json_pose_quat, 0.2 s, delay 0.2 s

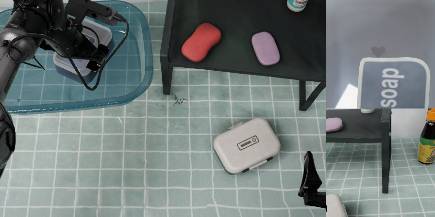R 183 -304 165, 96 -6 -26, -6 -100 -2, 100. L 447 164 90, 15 -12 -98, -48 -88 4, 88. Camera -5 9 890, 38 -1 -93, -4 -100 0
{"right": {"position": [0.183, -0.304, 0.165], "rotation": [0.010, 0.793, -0.033, 0.608], "gripper": 0.100}, "left": {"position": [0.447, 0.164, 0.090], "rotation": [0.041, 0.965, -0.245, 0.086], "gripper": 0.088}}

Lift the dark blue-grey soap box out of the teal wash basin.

{"left": {"position": [0.406, 0.172, 0.152], "rotation": [0.037, 0.934, -0.341, 0.098], "gripper": 0.046}}
